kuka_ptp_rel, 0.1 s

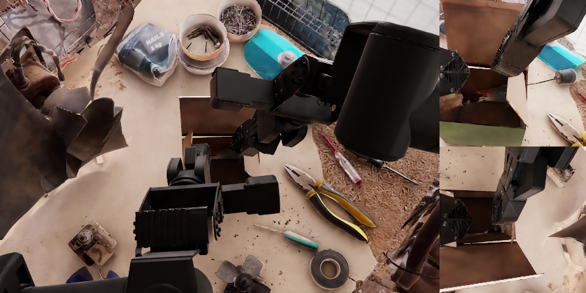R joints -63 -36 62 -120 -31 81 42, 428 -22 155, 7 40 -91, 99 -16 1, 0. L joints -46 34 -88 -132 -61 86 -63, 429 41 132, 64 -19 -75, -76 1 -65, 0. Camera 168 54 831, 36 -6 -93, -16 -99 0

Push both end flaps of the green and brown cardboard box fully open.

R: PTP_REL {A1 0.04, A2 -0.86, A3 -0.05, A4 -0.48, A5 -0.14, A6 -0.39, A7 0.30}
L: PTP_REL {A1 1.90, A2 0.60, A3 2.12, A4 0.37, A5 -4.16, A6 -2.32, A7 -3.52}
